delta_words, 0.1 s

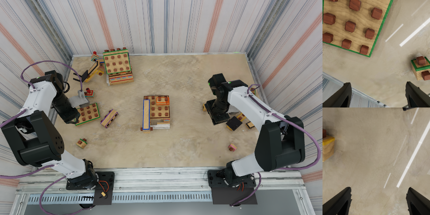R 232 755 371, -2 100 3, 29 4 -96, 58. L -417 737 367, -8 100 -4, 68 2 -73, 59. Camera 845, -1 87 49, 100 1 0

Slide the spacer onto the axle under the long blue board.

R right 23 up 11 near 42 tipaway 2 ccw 5 tipright 9 open 1 L left 7 up 14 away 32 tipnear 2 cw 10 tipleft 2 open 1
